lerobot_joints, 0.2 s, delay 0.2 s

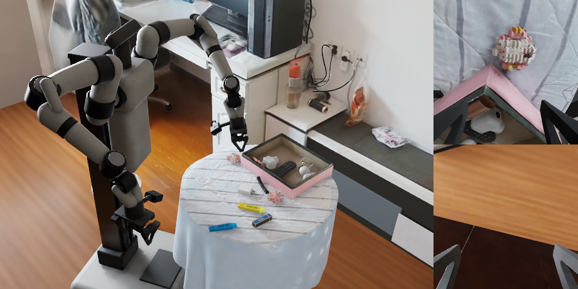R joints -75 102 -90 -109 3 8 -58, 247 -453 179, -1 0 -100, 98 -22 -1, 89. L joints -69 67 -90 -110 -44 -17 -48, 352 231 95, 15 4 -99, -38 92 -2, 73. Camera 846 -1387 1249, -29 77 -56, 94 35 0
{"right_j1.pos": -75.1, "right_j2.pos": 101.8, "right_j3.pos": -89.8, "right_j4.pos": -108.9, "right_j5.pos": 3.4, "right_j6.pos": 7.5, "right_j7.pos": -58.2, "right_grip.pos": 99, "left_j1.pos": -69.1, "left_j2.pos": 67.2, "left_j3.pos": -90.2, "left_j4.pos": -109.9, "left_j5.pos": -44.3, "left_j6.pos": -17.4, "left_j7.pos": -48.0, "left_grip.pos": 81}

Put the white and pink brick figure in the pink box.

{"right_j1.pos": -75.1, "right_j2.pos": 101.8, "right_j3.pos": -89.8, "right_j4.pos": -108.9, "right_j5.pos": 3.4, "right_j6.pos": 7.5, "right_j7.pos": -58.2, "right_grip.pos": 99, "left_j1.pos": -70.0, "left_j2.pos": 70.1, "left_j3.pos": -94.7, "left_j4.pos": -114.5, "left_j5.pos": -54.0, "left_j6.pos": -17.2, "left_j7.pos": -43.9, "left_grip.pos": 81}
